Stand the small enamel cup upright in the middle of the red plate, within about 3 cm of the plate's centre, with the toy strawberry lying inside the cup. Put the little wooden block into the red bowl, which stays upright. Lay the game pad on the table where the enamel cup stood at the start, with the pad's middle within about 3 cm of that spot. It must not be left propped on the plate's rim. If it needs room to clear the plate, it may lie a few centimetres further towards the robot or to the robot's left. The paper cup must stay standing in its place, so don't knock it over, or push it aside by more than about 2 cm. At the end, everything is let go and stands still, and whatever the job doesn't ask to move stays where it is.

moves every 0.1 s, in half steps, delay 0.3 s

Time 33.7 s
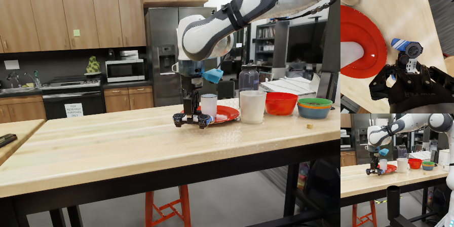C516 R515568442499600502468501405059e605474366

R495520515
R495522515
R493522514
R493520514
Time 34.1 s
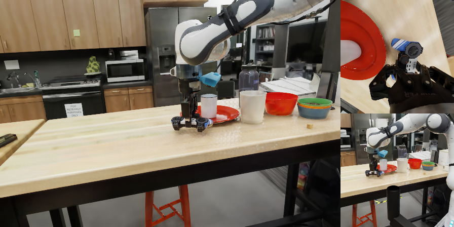C516 R514571443500600501467501405059e603476368

R490516515
R493510514
R493508514
R493506514
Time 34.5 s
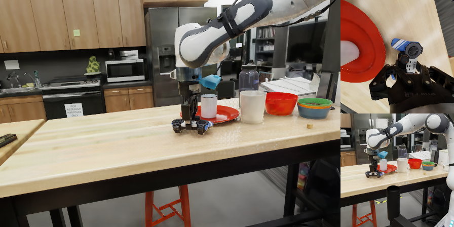C516 R514573443500600500467500406059e603476369

R493506514
R494504513
R493502510500500500521
R494500508499500502521
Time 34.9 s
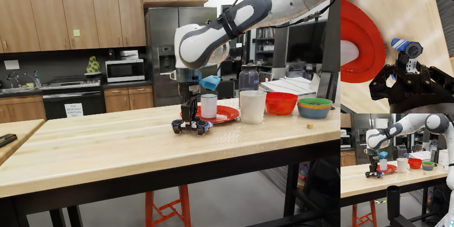C516 R514573443500600500467500406059e603477369

R496500504500500500521
R499500502500500500514
R502504496498500499505
R504504496
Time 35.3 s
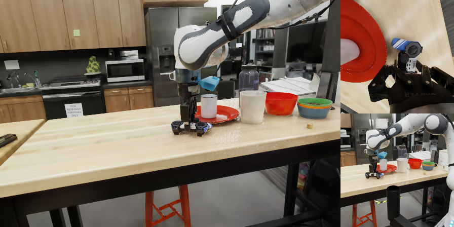C516 R513574445500600501467501406070e602477370

R504504497
R504502497
R504500497
R504500497
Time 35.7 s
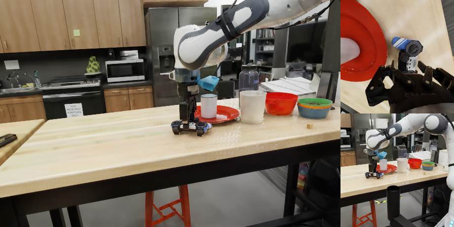C516 R512574445500600501467501406080e602478370

R502498496
R502498496
R502498496
R502498496
R502498496
R502498496
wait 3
R501464498
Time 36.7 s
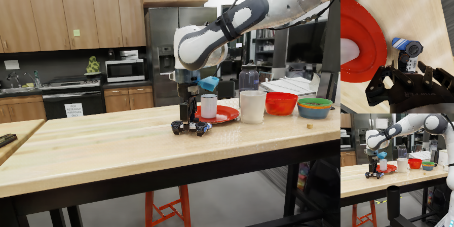C516 R513574445500600500467500406080e602478370

R501432498
R515412496
R532404494
R555420487
R576438486
R591454487
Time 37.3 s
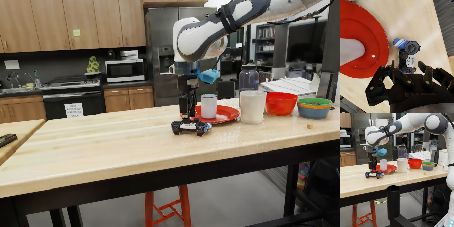C516 R513566445501600501467501406080e603477369

R600464483
R604470480
R605470476
R605472474
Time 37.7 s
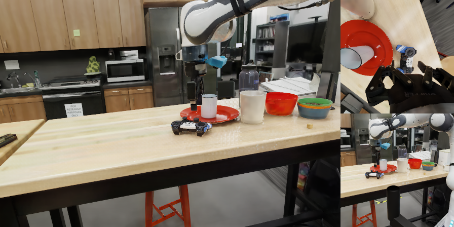C516 R522556445501600501466501406080e607473364

R605472474
R605476474
R605478474
R606482475
